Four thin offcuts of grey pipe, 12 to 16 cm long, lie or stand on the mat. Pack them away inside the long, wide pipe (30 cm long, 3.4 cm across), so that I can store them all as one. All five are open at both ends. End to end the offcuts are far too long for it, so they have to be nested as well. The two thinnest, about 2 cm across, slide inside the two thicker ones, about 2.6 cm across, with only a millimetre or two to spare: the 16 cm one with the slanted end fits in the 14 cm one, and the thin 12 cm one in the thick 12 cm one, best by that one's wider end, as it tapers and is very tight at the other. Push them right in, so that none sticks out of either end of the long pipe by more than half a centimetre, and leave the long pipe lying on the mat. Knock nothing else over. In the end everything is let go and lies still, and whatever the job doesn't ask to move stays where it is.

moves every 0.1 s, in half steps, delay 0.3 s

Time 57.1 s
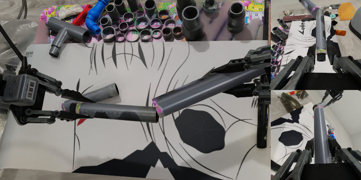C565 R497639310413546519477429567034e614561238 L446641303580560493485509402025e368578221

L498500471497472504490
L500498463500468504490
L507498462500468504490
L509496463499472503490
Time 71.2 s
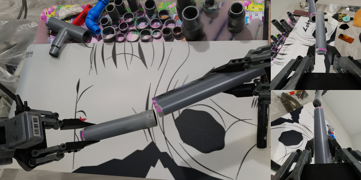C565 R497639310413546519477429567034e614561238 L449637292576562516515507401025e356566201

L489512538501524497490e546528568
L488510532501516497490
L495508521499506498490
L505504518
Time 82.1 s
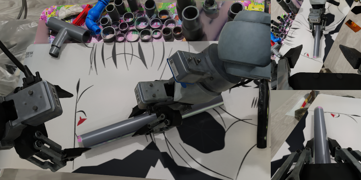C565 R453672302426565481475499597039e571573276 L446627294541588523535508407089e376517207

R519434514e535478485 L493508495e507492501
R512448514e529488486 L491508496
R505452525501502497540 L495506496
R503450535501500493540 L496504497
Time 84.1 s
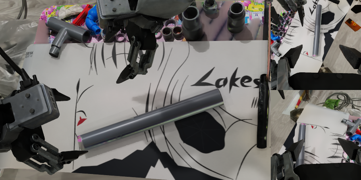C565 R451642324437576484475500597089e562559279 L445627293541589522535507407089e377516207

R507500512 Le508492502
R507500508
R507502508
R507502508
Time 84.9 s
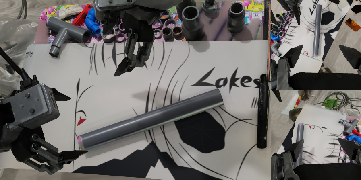C565 R450640327438577485475499597089e560558279 L445627293541589522535507407089e378516207

hold
hold
hold
hold
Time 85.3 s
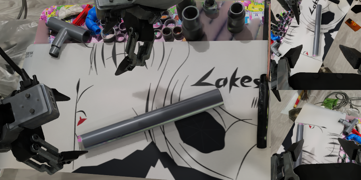C565 R451640327438577485475499597089e560558279 L445627293541589522535507407089e378515207

hold
hold
hold
hold
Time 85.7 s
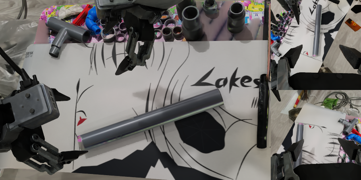C565 R451640327438577485475499597089e560558279 L445627293541589522535507407089e378515207

hold
hold
hold
hold
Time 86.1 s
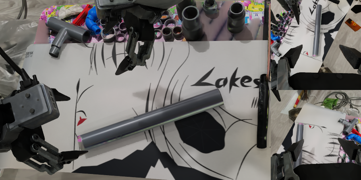C565 R451640327438577485475499597089e560558279 L445627293541589522535507407089e378515207

hold
hold
hold
hold
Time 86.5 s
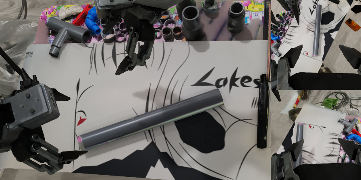C565 R451640327438577485475499597089e560558279 L445627293541589522535507407089e378515207

done
